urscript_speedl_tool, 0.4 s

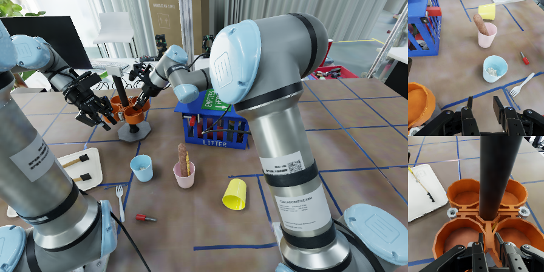R -302 501 726, -66 75 8, 11 -1 99, 22. L -344 462 560, 54 81 -21, -28 -6 -96, 32. Camera 651, -1 68 73, 100 2 0

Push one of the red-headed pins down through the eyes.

speedl(in_tool([0.000, 0.000, 0.000, 0.00, 0.00, 0.00]), a=5) # right
rq_move(254) # right
speedl(in_tool([0.077, 0.173, 0.181, -0.06, -0.03, 0.03]), a=5) # left
rq_move(157) # left
